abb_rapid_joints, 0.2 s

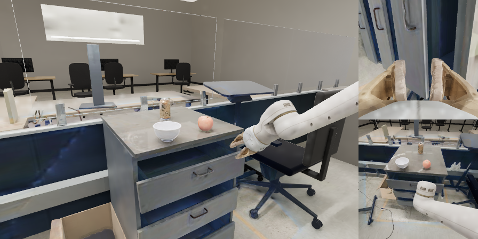R joints -12 -1 59 113 -50 47 -4, 511 -43 -21, 71 -5 -71, 69 -16 70, 38. Camera 51 634 350, 75 -60 -28, -62 -78 1
MoveAbsJ [-12.0,-0.6,58.9,112.6,-49.8,47.3,-3.8], vmax, fine, tool0;
g_MoveTo 38.4;

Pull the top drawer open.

MoveAbsJ [-10.6,0.6,60.3,114.1,-54.3,48.1,1.3], vmax, fine, tool0;
g_MoveTo 38.3;
